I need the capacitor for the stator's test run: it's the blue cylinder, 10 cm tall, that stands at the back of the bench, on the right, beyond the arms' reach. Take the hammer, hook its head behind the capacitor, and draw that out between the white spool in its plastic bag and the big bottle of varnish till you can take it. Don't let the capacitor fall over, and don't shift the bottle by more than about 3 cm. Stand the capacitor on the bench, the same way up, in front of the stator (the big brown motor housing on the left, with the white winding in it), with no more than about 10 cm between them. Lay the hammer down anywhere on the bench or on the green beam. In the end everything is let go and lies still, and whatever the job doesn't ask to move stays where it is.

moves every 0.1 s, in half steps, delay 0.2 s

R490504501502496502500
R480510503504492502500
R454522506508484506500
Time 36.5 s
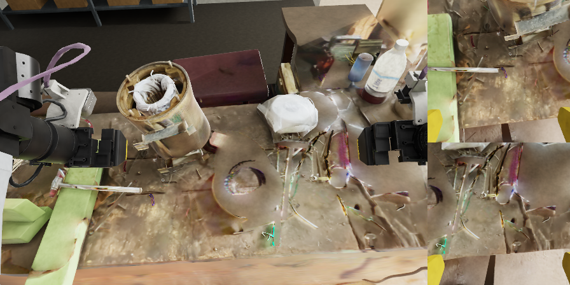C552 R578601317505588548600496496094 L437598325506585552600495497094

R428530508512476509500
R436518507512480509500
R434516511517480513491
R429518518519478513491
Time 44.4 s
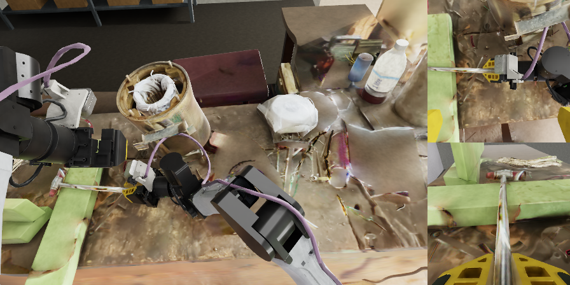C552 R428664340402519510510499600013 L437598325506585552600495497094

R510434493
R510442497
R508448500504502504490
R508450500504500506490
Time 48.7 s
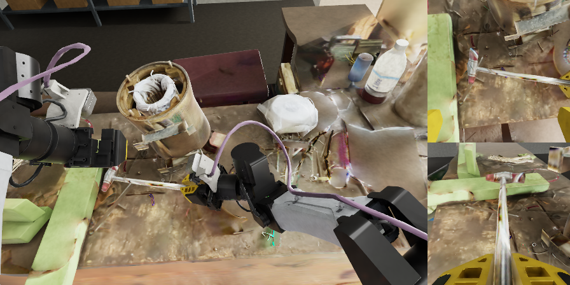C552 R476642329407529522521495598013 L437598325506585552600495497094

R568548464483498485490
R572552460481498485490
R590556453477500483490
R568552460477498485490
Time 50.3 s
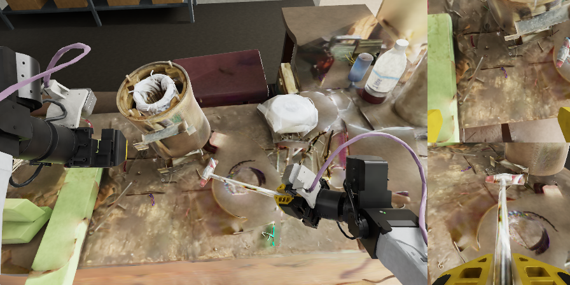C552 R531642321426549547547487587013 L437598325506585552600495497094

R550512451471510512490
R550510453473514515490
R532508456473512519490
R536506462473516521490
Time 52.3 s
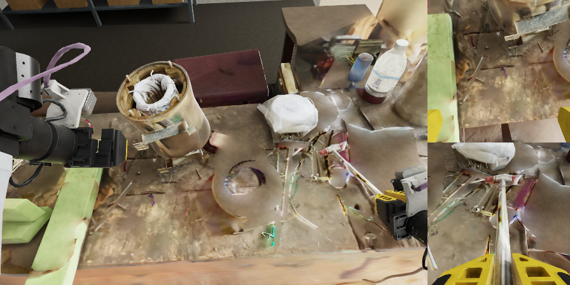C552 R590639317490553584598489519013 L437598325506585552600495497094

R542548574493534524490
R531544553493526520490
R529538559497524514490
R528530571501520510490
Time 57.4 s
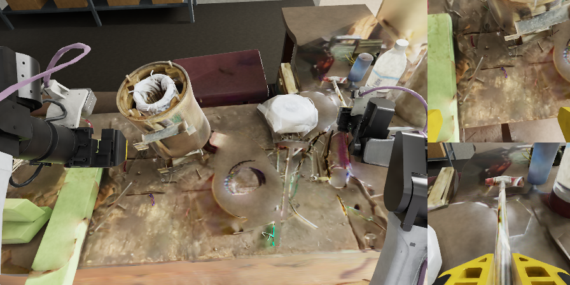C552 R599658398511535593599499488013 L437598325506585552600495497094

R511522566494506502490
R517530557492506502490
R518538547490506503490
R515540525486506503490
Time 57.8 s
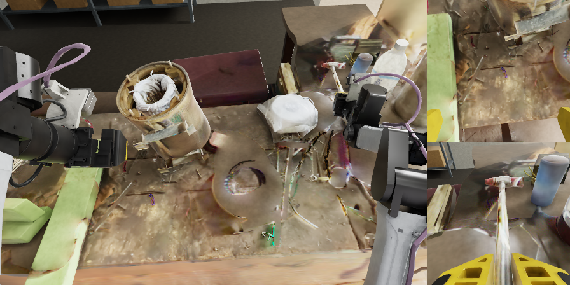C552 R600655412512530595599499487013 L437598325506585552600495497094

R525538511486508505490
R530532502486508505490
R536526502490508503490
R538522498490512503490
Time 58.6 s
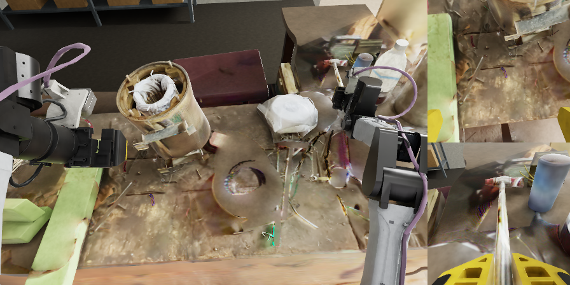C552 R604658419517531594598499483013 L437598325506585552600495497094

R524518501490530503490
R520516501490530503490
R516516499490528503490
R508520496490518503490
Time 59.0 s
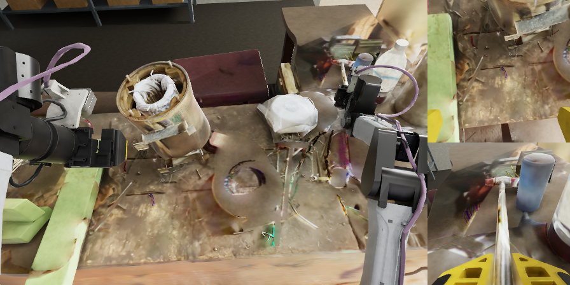C552 R608658420526532591596500473013 L437598325506585552600495497094

R506524494490512503490
R510526492490508503490
R512526491490506501490
R512524491490506501490
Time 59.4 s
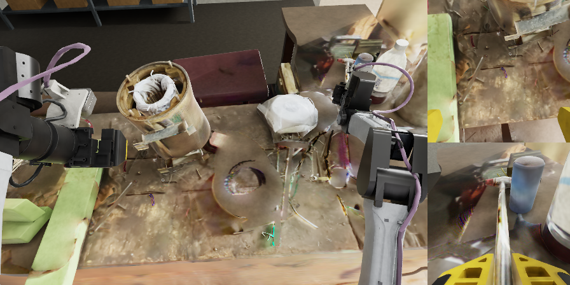C552 R607657420532532589594500466013 L437598325506585552600495497094

R510518493492504500490
R508512494494504500490
R506504498
R504500498
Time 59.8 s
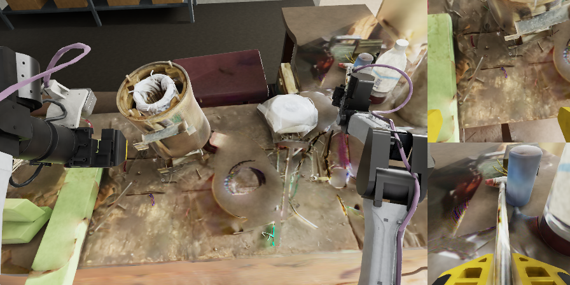C552 R608660420534536587593499464013 L437598325506585552600495497094

hold
hold
hold
R498500500
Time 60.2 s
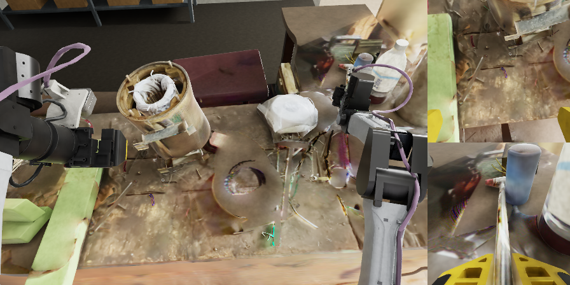C552 R608660419534536587593499464013 L437598325506585552600495497094

R494498500498504500490
R488492503496512502490
R480488505494518502490
R474484505492522504490
R472484505492524504490
R472486499488522505490
R474492493486520505490
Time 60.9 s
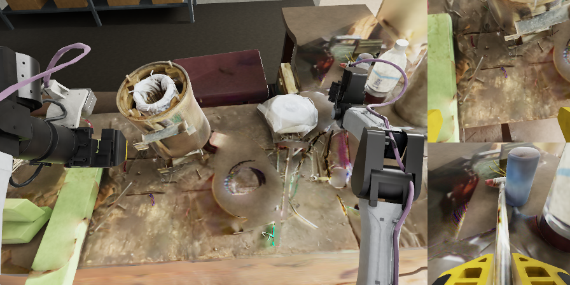C552 R605657420540538583590499457013 L437598325506585552600495497094

R477496479484516507490
R478498469482512507490
R478496455482506507490
R475482445482500507490
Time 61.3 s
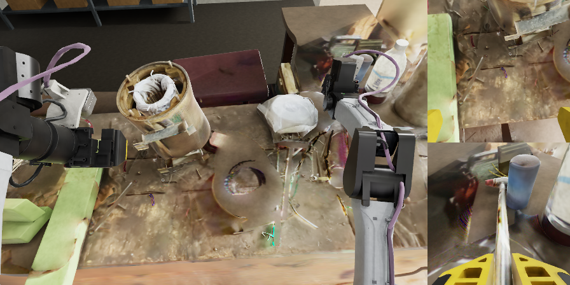C552 R601654421546542578586500450013 L437598325506585552600495497094

R476472431484496507490
R476472425486490507490
R480478421490482505490
R486482423494476504490
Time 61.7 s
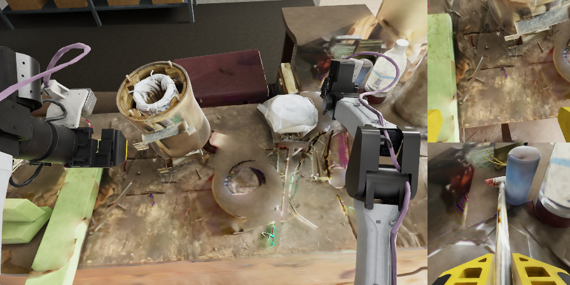C552 R599654414546548575586498448013 L437598325506585552600495497094

R490486422496470502490
R498488420500468502490
R504494414502464500490
R505496410504462498490
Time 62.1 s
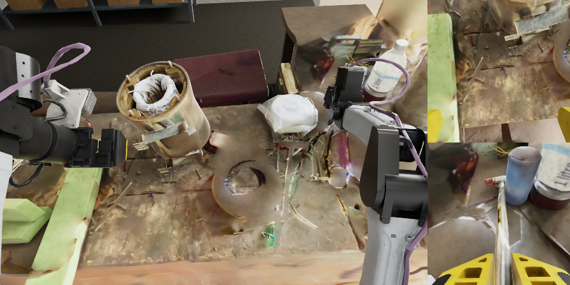C552 R597652403538551577590499456013 L437598325506585552600495497094

R501500410504464496490
R497504410506466496490
R487510411508472496490
R481516411510478497490
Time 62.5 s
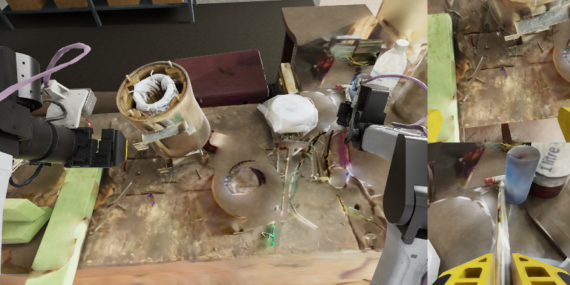C552 R601654388527549583595500470013 L437598325506585552600495497094

R477520409510482497490
R475522411510484497490
R475524411510486497490
R476528413510488497490
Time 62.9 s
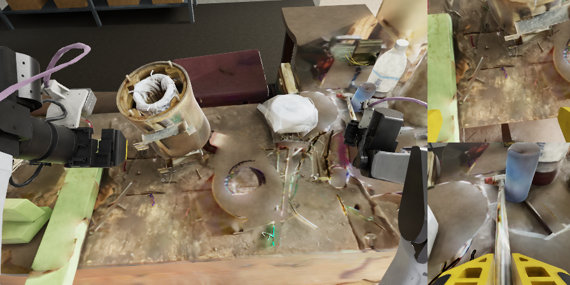C552 R600657377523545586597499474013 L437598325506585552600495497094

R476528419510490499490
R476530423508492500490
R474530427508492500490
R474532427506494500490
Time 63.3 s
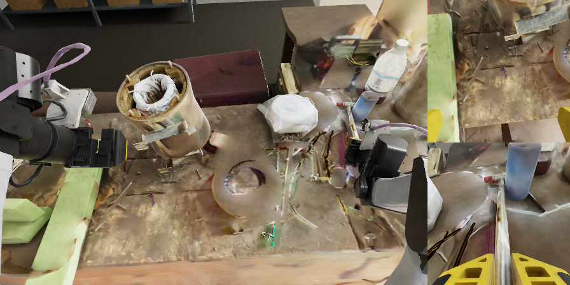C552 R599660365522539590597498477013 L437598325506585552600495497094

R473532439506494502490
R473534451504494502490
R475536471504494502490
R475540483502494502490
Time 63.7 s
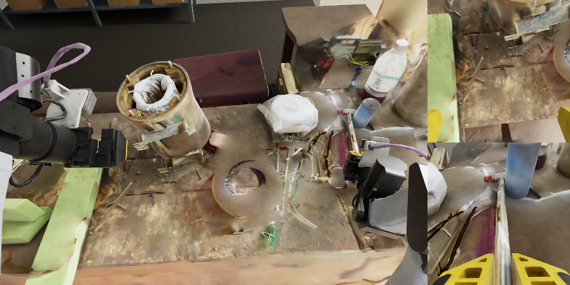C552 R596664356523533592597498476013 L437598325506585552600495497094

R474540491500494502490
R474542491500496502490
R472540491496494504490
R474538491496494504490
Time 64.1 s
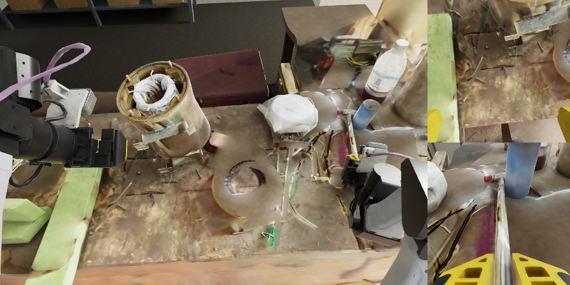C552 R596666357523529593597498476013 L437598325506585552600495497094

R477534489492494504527
R477532487492494504527
R477530487490492505522
R477544481484494507500
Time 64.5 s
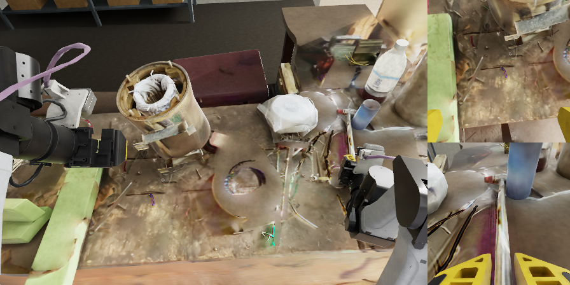C552 R596666358524525594597498475028 L437598325506585552600495497094

R477554477480494509500
R477558477478494509500
R481558477478494507500
R485542477478496507500
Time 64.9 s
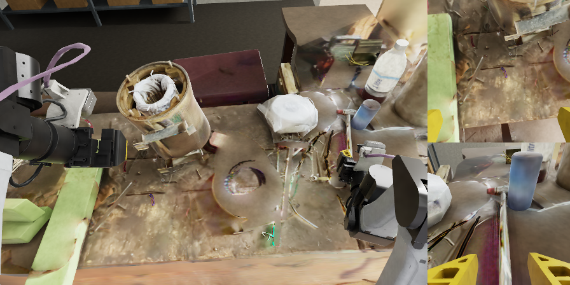C552 R595664359524521595597498476040 L437598325506585552600495497094

R489520483484496505500
R496476494486496505515
R500434506488498503515
R507400520482498503525
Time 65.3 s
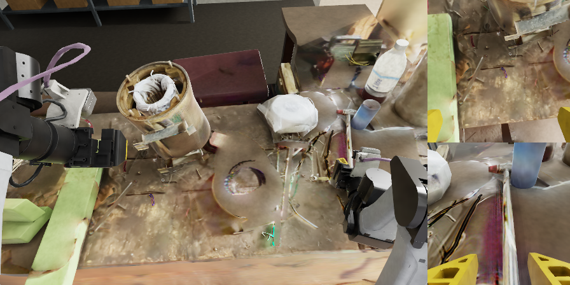C552 R593670356522531592597499477043 L437598325506585552600495497094

R515396527474498505518
R520422531458500508525
R523454525447502513516
R527494529443504513515
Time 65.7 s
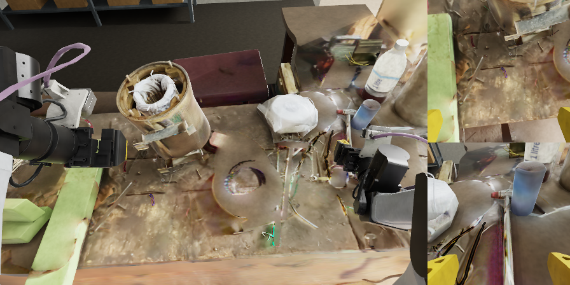C552 R595652361521533592597500478075 L437598325506585552600495497094

R533516526445508513508
R529528519454508510500
R531542512460510508500
R528538509468510506500
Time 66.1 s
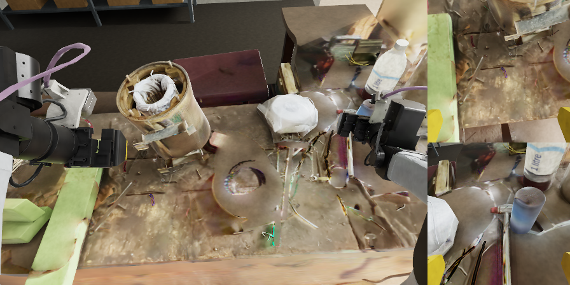C552 R598642371519549585597501477093 L437598325506585552600495497094

R531520512478512503500
R531506514486512501500
R529498513492510500500
R525496511494508500500
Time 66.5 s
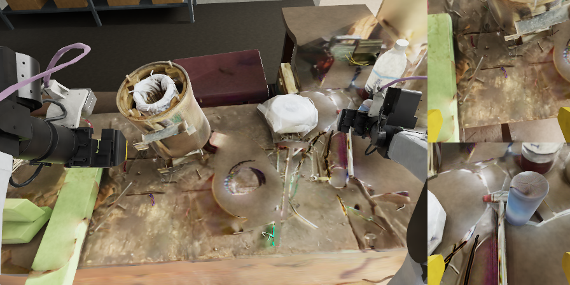C552 R601648374520562576597500474094 L437598325506585552600495497094

R523496511494508500500
R525496511494508500500
R525494513496508498500
R525494511496508498500
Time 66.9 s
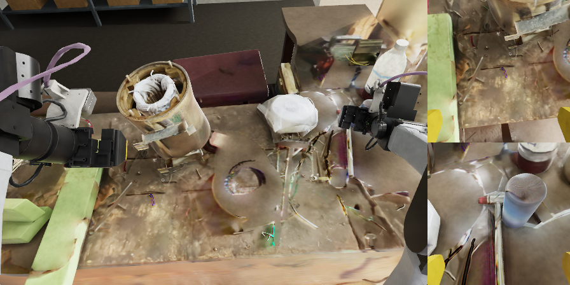C552 R603648377521564574596500472094 L437598325506585552600495497094

R520494505496508498500
R518494501498506498500
R516492499
R514492499
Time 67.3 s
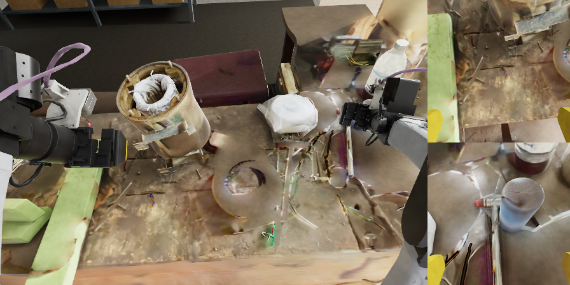C552 R604648378523565572596500470094 L437598325506585552600495497094

R514492499
R514492499
R514492499
R512494499
R508498500
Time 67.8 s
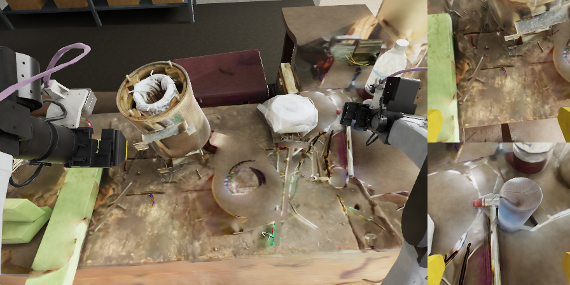C552 R604648378523565572595499470094 L437598325506585552600495497094

R504500500
hold
hold
hold
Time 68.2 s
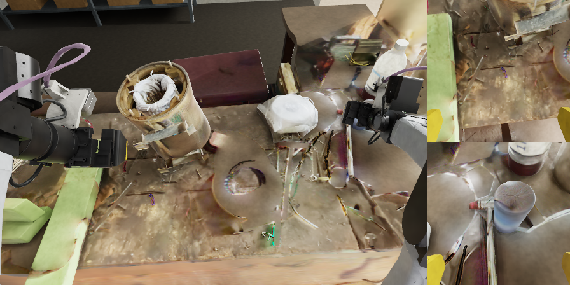C552 R606648378525565572595499468094 L437598325506585552600495497094

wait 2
R510500503
R522500507
R533512520
R536524530
R526542543
R513554549498494502500
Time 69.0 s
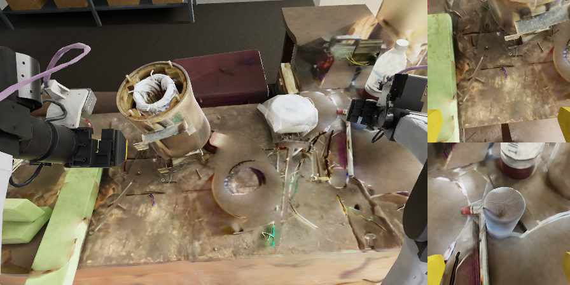C552 R610648380527565571594499466094 L437598325506585552600495497094

R507554554500492500495
R505548556502494500495
R505532552506494498494
R505520550506494498500
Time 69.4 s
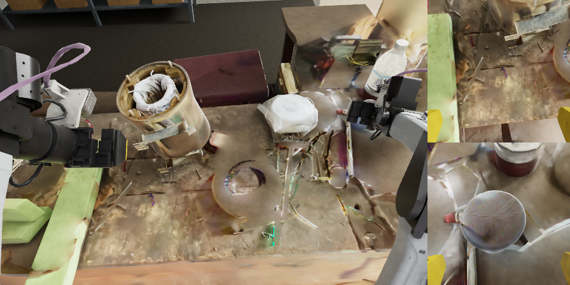C552 R614658387526568569594499465091 L437598325506585552600495497094

R502508540508494498500
R498502534506494498500
R493500520504494498460
R491498516504494498460
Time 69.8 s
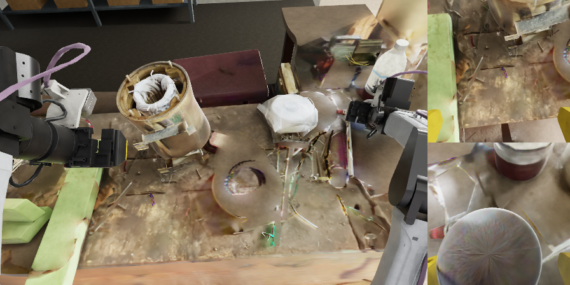C552 R617663393526567569594499465087 L437598325506585552600495497094

R490500508502494500460
R492500506502496498460
R492500506502496498460
R490500508502496498460
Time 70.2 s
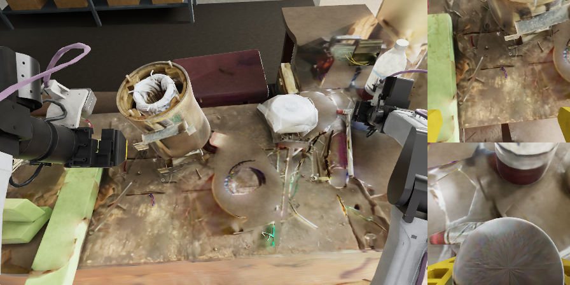C552 R617663394526566570594500466052 L437598325506585552600495497094

R494488504
R496474500
R498446494
R497416490
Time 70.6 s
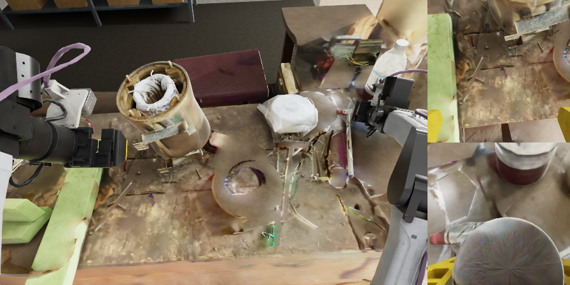C552 R617663394526566570594499466052 L437598325506585552600495497094

R495404488
R495394490506498500490
R496396496510496497490
R498400502514496495490
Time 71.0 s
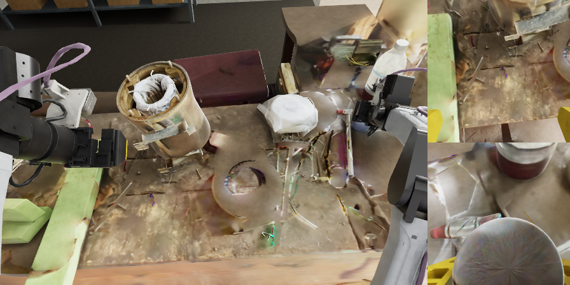C552 R616663393525570567594499467052 L437598325506585552600495497094

R496408506516496495490
R498414506516498495490
R498416506516498495490
R498416506516498495490
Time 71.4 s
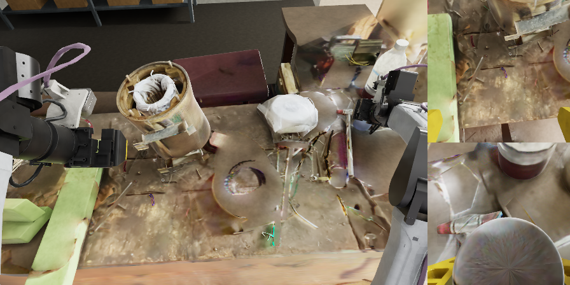C552 R616660392524571566595499467052 L437598325506585552600495497094

R498420508516498495490
R500438508514498495490
R500466506508500498490
R500494504
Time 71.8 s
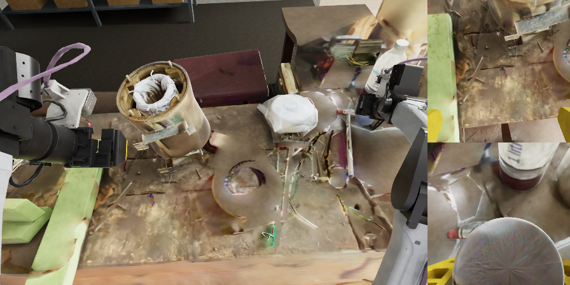C552 R616652392524568570595499468052 L437598325506585552600495497094

R500508504
R502510502
R502510502
R502510502
R500510502
R500510502
R502510500
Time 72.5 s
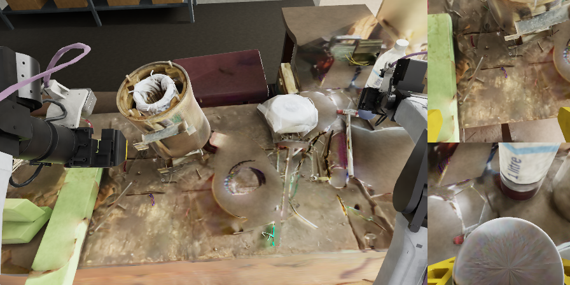C552 R616648393525565572595499468052 L437598325506585552600495497094

R502512500
R502512500
R500512500
R490510493498498500490
R481510483
R460508462498494500490
R443502441496490500490
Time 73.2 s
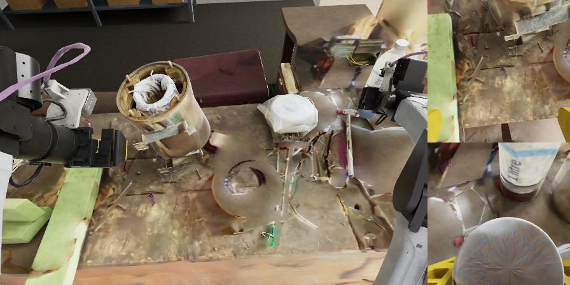C552 R616648393525565572595499468052 L437598325506585552600495497094

R441474447502490500490
R436442457510488497490
R434432461516486495490
R425446448512484495490
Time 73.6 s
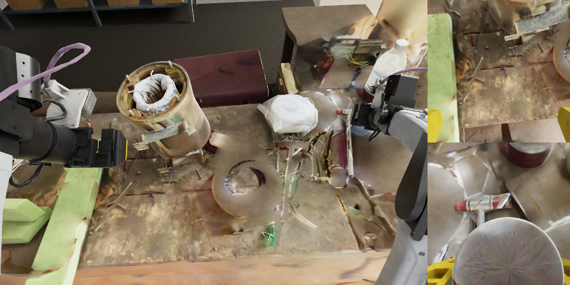C552 R609656384522570568595499470051 L437598325506585552600495497094

R440462457508486498490
R438470455506486498490
R435472451504486498490
R425476438502486498490
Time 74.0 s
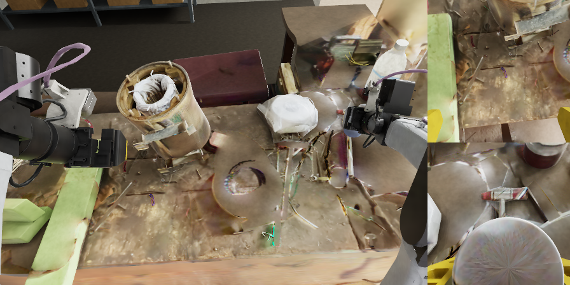C552 R600650378519567572597499475051 L437598325506585552600495497094

R437472451504488498490
R440472453506488498490
R437478451506488500490
R427484440502486500490
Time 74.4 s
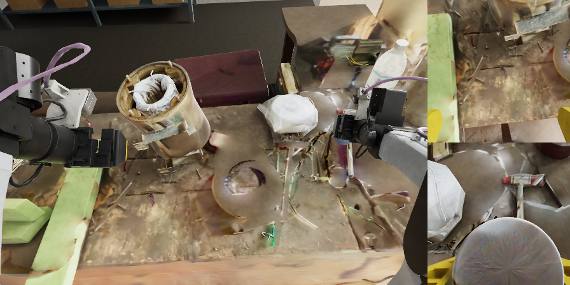C552 R591649371514567573598499481051 L437598325506585552600495497094

R440484453502490500490
R436484459504490500490
R432490459502490500490
R417498452500488500490
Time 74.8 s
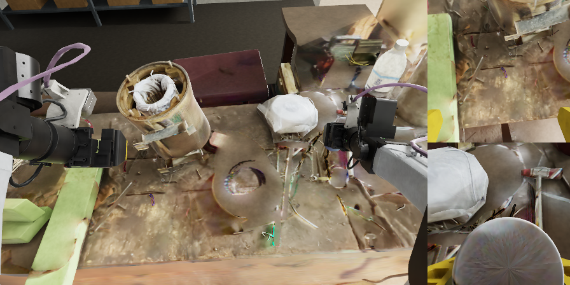C552 R581647364510566575599499488051 L437598325506585552600495497094

R438496461500492500490
R440496467500494500490
R438500469500496500490
R424504466500494500490
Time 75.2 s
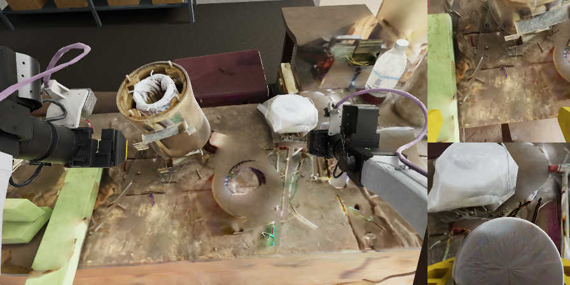C552 R569646360503565576600499496051 L437598325506585552600495497094

R436502469
R440498471502496500490
R441496473502498500490
R428500470502496500490
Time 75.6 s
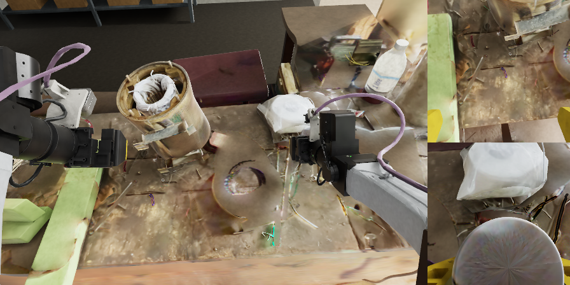C552 R556647357498566575600499503051 L437598325506585552600495497094

R439500473
R443502473500496500490
R443500473502498500490
R432502469502496498490
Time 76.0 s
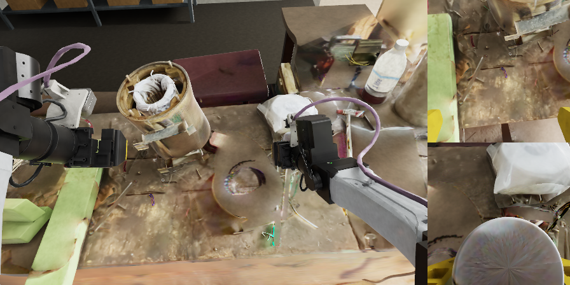C552 R544647355494566575600500508051 L437598325506585552600495497094

R442502471
R447504473500496500490
R447506475500498500490
R435508473500496498490
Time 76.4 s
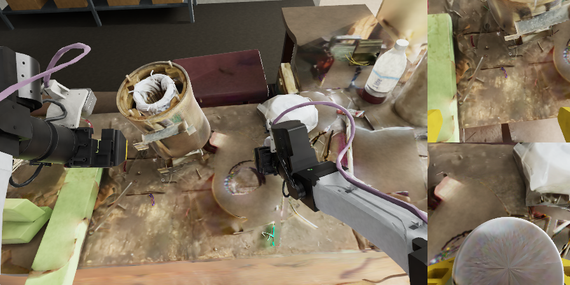C552 R532647352489565575599499515051 L437598325506585552600495497094

R445508477
R445510481498498498490
R443508485500498498490
R429506484500496498490
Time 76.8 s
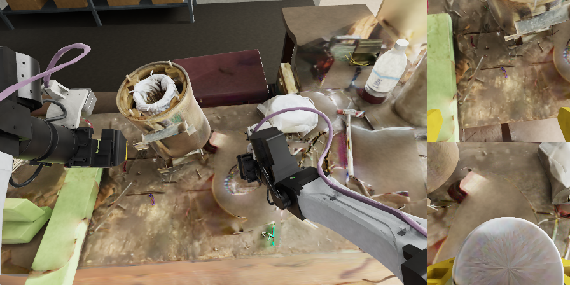C552 R520648348484565574598500521051 L437598325506585552600495497094

R441502485
R441502487500498500490
R443502487502500498490
R431504485502498498490
